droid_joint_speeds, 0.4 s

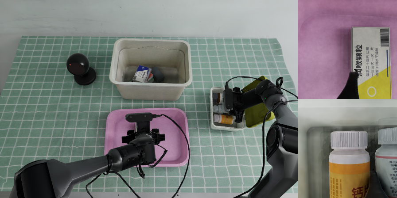R joints -16 115 -76 25 56 -115, 390 -326 33, 12 33 -94, 99 -10 9, 35. L joints -63 100 -67 36 54 -87, 258 20 100, 49 4 -87, 7 -100 -1, 58. Camera 5 -3 862, 46 0 -89, 0 -100 0

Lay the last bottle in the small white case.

[0.00, -0.01, 0.02, 0.00, -0.02, -0.01, 0.50, 0.00, 0.04, 0.06, 0.08, -0.08, -0.11, 0.17]
